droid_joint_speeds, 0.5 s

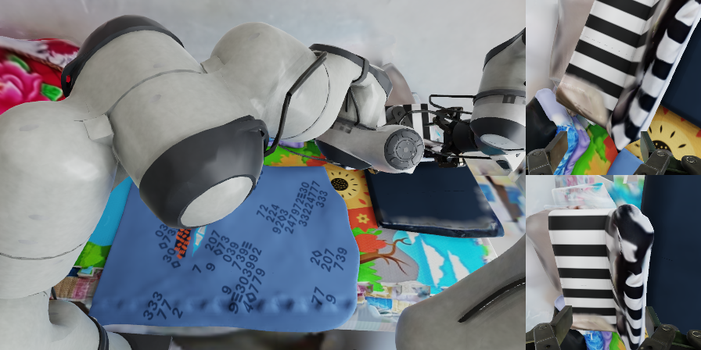R joints 11 3 -29 -141 90 149 -22, 552 -423 183, 64 30 -71, -71 -12 -69, 78. L joints -72 36 24 -101 60 152 -48, 540 -242 165, 74 -3 -67, -58 -52 -63, 78. Camera -141 -28 772, 68 4 -74, 6 -100 1

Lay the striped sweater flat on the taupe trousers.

[-0.03, 0.03, 0.00, -0.05, 0.16, -0.07, -0.19, 0.04, -0.08, 0.08, 0.01, 0.02, 0.13, -0.09, 0.23, 0.04]
